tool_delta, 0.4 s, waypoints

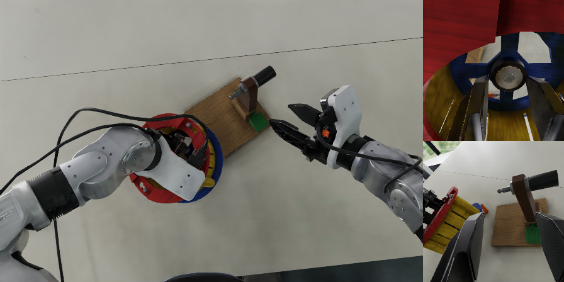R 111 755 241, -73 37 58, 68 41 60, 43. L -53 840 191, 37 92 13, -55 33 -76, 32. Camera 919, 0 97 26, 100 0 0

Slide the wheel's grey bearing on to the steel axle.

R517518512512519552501 L508449479550527485468
